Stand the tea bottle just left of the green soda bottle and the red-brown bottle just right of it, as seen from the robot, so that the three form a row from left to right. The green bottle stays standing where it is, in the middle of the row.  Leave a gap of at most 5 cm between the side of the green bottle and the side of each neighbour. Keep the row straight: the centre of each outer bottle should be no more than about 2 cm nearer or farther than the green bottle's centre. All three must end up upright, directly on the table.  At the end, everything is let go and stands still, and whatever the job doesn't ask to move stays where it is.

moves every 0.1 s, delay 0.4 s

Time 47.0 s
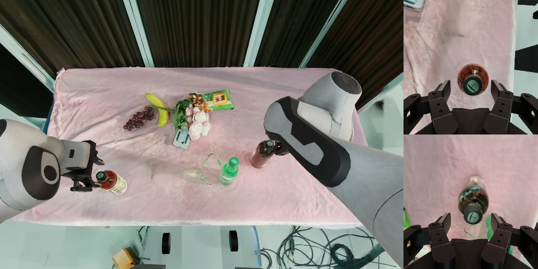C567 R557680319480598500502500400060e561563215 L419681292520598502504501400060e429559192

R500508495 L502509496
R500506495501500500460 L502507497500500500460
R500505494501500500460 L502505496500501500460
R500503494500500500460 L502504497500501500460
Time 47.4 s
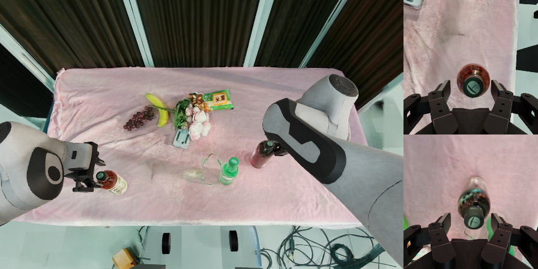C567 R557682319480598500502500400060e561563217 L419684292520598502504501400060e429559194

R499503494500500500460 L502503497500500500460
R499502494500500500462 L501503497500500500461
R499503494500500500471 L501503497500500500470
R499503494500500500472 L501503497500500500471
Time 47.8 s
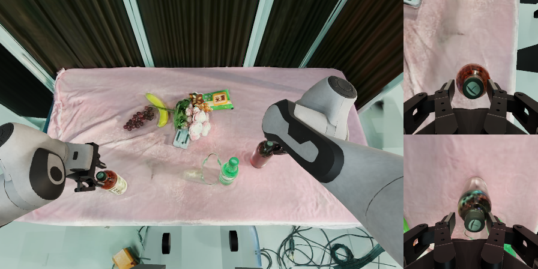C567 R557684320480598500502500400042e561564217 L419685292520598502504501400044e429559195

R499503494500500500472 L501503497500500500471
R499503494500500500472 L501503497500500500471
R499503494 L501503497
R499503494 L501503497
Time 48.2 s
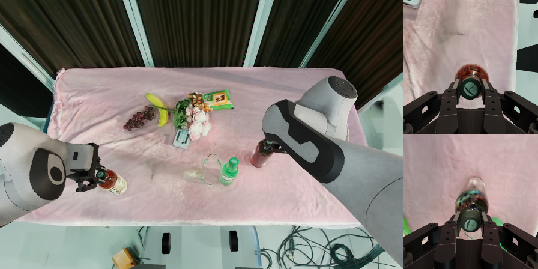C567 R557684320480598500502501400028e561564217 L419685292520598502504501400029e429559195

R499503494 L501503497
R499503494 L501503497
R499503494 L501503497
R499503494 L501503497
R499503494 L501503497
R499503494 L501503497
R499503494 L501503497
R499503494 L501503497
R499503494 L501503497
R499503494 L501503497
R499501494 L501495497
R499500495 L501487497
R499497495 L513478497
R499493495 L526469498
R499492495 L530466498
R499488494 L540467498
R498483493 L544471498
R498479492 L547476497
R495476488 L551480497
R493472485 L552481497
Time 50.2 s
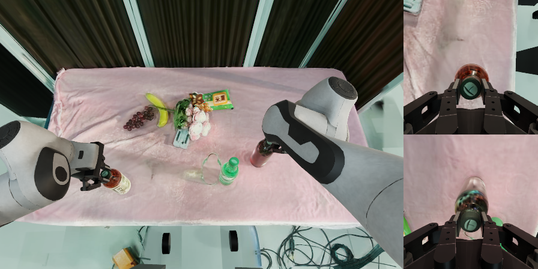C567 R557684319480598501502501400028e561563217 L424683292520598501502501400029e429559193

R491471483 L551482499
R489472480 L550482501501497500490
R488475478 L549482502502497500490
R488477476 L548482503502497500490
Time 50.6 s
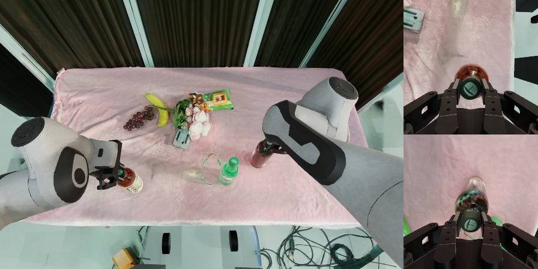C567 R557683318480598500502501400028e561563216 L437681292520598501501500400029e431559191

R488480476 L549483504502496500490
R488482476 L550484505502496500490
R489483477 L549484506502496500490
R490484479 L550485508502497500490
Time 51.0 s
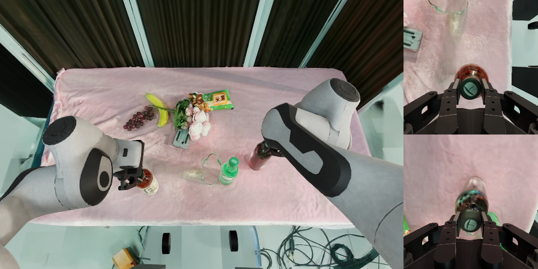C567 R554680315479598500503501400028e561562211 L452680291520598499500499400029e432559191

R491485480 L551486509501497500490
R492486482 L551486511501497500490
R492487484 L553486513501497500490
R493489486502502498490 L554486513501497500490
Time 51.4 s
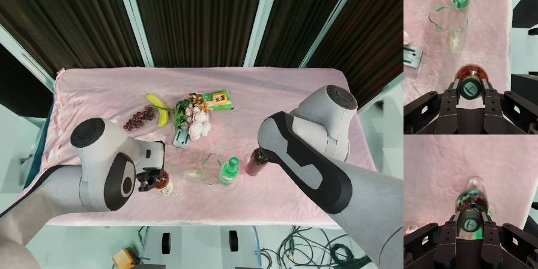C567 R550679309478598499504500400028e560561206 L466680290520598500501500400029e434559191

R494489488502502498490 L554487513501497500490
R495491491502502498490 L555487516501497499490
R496492493502502498490 L555487519501497499490
R496493496502502498490 L551486520501497499490
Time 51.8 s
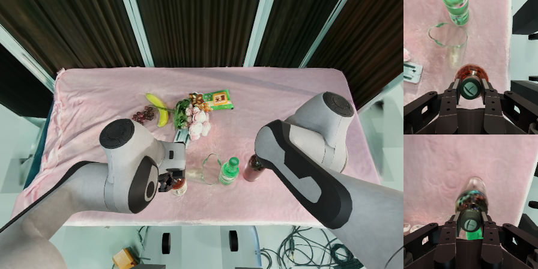C567 R548679304478598498504499400028e560560203 L480680290520598500501500400029e436559194

R497493498502502498490 L541491526501497499490
R498493499502502499490 L531495529500497499490
R498492501502502499490 L521497530500497500490
R498492502502502499490 L514500525500497500490
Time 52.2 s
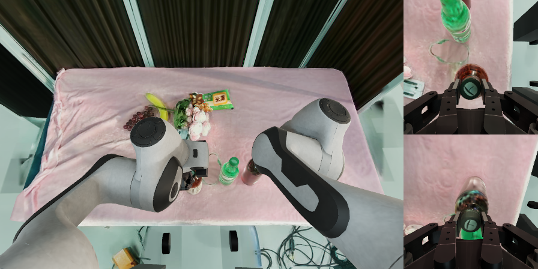C567 R546681301479598498504499400028e560560201 L494680291519598501501501400029e439559199

R498491503502502499490 L510500520501497500490
R498491503502502499490 L507497515501497501490
R498491503502502499490 L506494512
R497493503 L505490510
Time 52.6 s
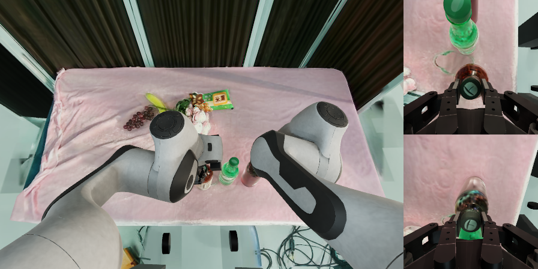C567 R546682300479598498504499400028e560560201 L502682296520598500501500400029e443560206

R497494503 L505491510
R497495504 L504492509
R497495504 L504493509
R497496505 L504495509
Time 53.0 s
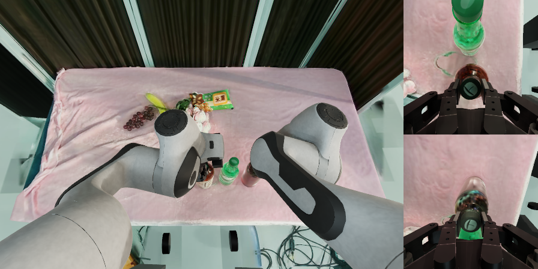C567 R546683300479598498504499400028e560560201 L503685298520598500502499400029e444561210

R497497504 L504496509
R497499504 L504498508
R497500504 L504499508
R497501504 L504501508
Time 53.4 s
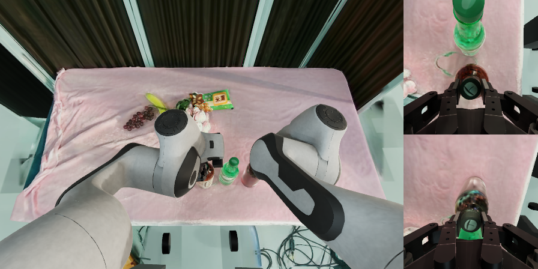C567 R546683300479598499504499400028e560560201 L503685298520598500502500400029e444561211

R497501504 L504501508
R497501504 L504501507
R497501504 L504501507
R497501504 L504501507
R498501503 L504501507
R498502503 L504501507
R499502502 L503501507
R500501501 L502501506
L500501505
L500501504
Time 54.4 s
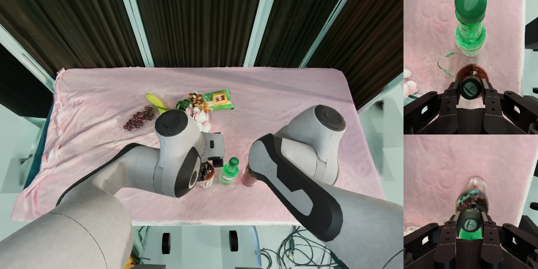C567 R546683301480598500503501400028e560560201 L503685299521598501503500400029e445561211

L499501503
L498501502
L497501501
L497501501
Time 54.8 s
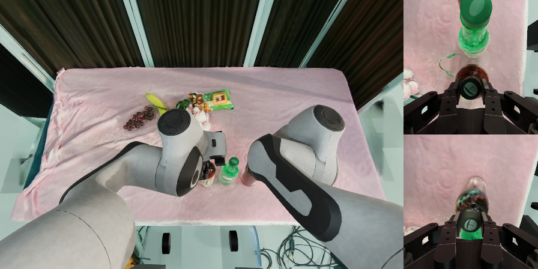C567 R545683301480598500502501400028e560560201 L505685300520598501504501400029e445561212

L497501500
R501501500500500500528 L497501500500501500526
R501501500500500500528 L498501500500501500526
R501501500500500500528 L498501500500501500526
R501500499499500500519 L498500500500501500519
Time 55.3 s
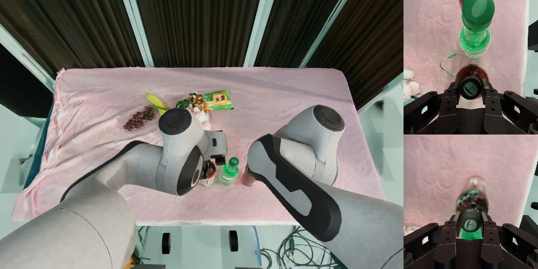C567 R545683301480598500502501400028e560560201 L505685300520598501504501400029e445562212

R501498499499500500511 L498497499500501500510
R501496499 L499496499
R501496499 L499496498
R501496499 L499496498
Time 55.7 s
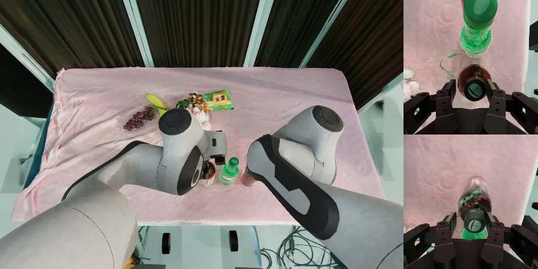C567 R545684301480598501502501400048e560560202 L504686300520598502504501400049e445562213

R501496499 L498497497
R500496499 L498497497
R500496499 L498497497
R500496499 L498497497
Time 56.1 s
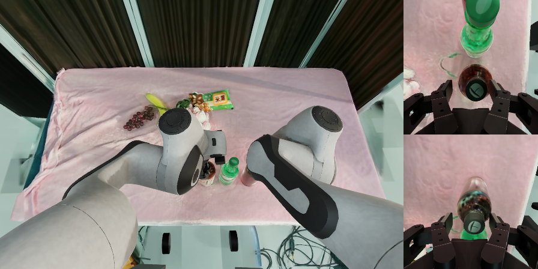C567 R545685301480598500502501400055e559560202 L504686301520598502504501400055e446562213

R500497499 L498498497
R500490499500499500530 L498491496499500500530
R500484499500499500530 L498484496499500500530
R504466499500500500527 L495466497499500500527
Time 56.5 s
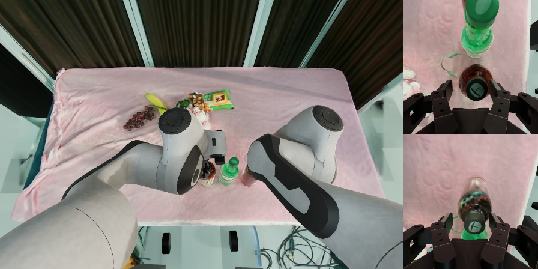C567 R546684301480598500502501400055e560560202 L504686301520598502504501400055e445562213

R508450500500500499518 L492449498500500500519
R515445500501500499510 L488444499500499500511
R519446500 L484444499
R518461499 L484458499
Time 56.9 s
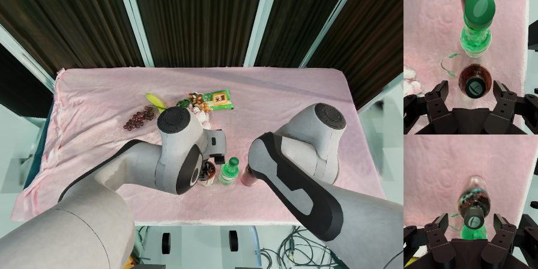C567 R545681301479598500502500400071e560560200 L504683300520598502503501400070e445561211

R516475498 L486471499
R512490499 L492486500
R508499499 L497496500
R506503500
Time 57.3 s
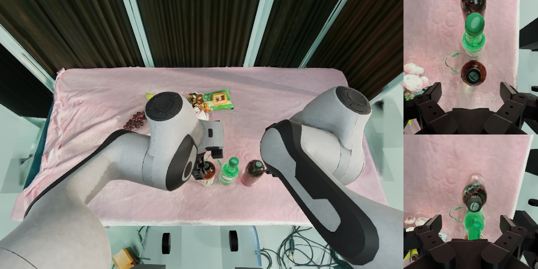C567 R548666302478598500502501400085e560559192 L501668300521598502503501400085e441560202

R505504500 L500502501
R505504501 L500502502
R505504501 L500502502
R504504501 L501502502
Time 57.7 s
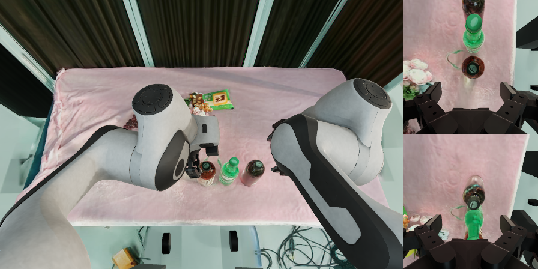C567 R550660301478598501502502400085e561559188 L498662300521598503503502400085e439559197

R502503501 L501502502
R499503501 L502501502
R498503501 L503501502
R498502502 L504501501
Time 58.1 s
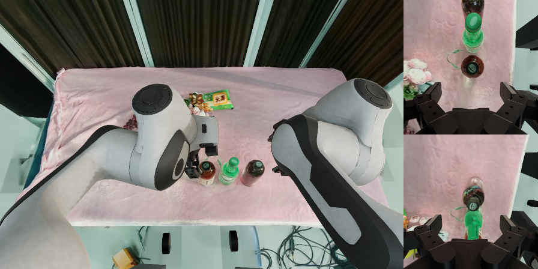C567 R551660301479598501502501400085e561559188 L498662299520598502503502400085e439559197

R499501502 L503501501
R500500502 L502500501
R501499502
R501499502
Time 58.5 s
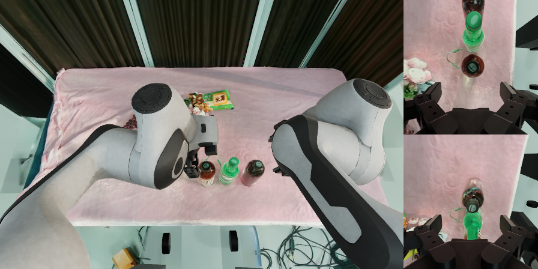C567 R551661301480598500502501400085e561559189 L498663300520598502504501400085e439559198

R500499502
hold
hold
hold
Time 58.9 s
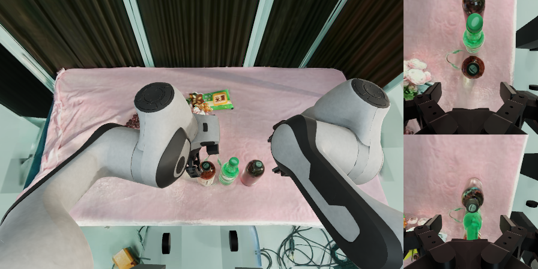C567 R551661301480598500502500400085e561559189 L499663300520598502504501400085e439559199

hold
hold
hold
hold
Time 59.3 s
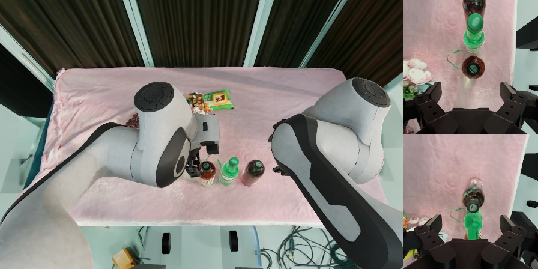C567 R551661301480598500502501400085e561559189 L499663300520598502504501400085e439559199

hold
hold
hold
hold
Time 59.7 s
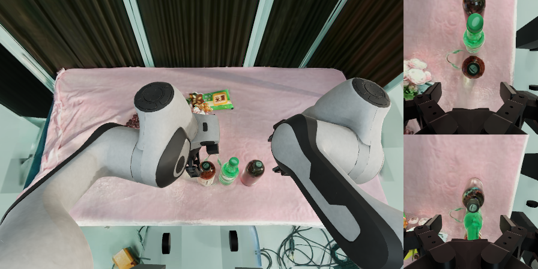C567 R551661301480598500502501400085e561559189 L499663300520598502504501400085e439559199

hold
hold
hold
hold
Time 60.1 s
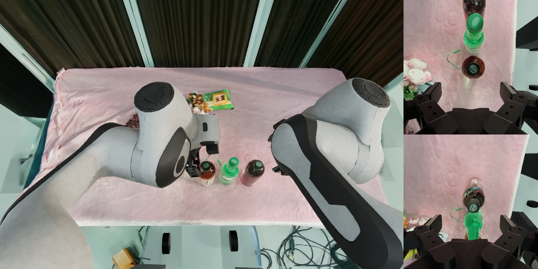C567 R551661301480598500502501400085e561559189 L499663300520598502504501400085e439559199

done
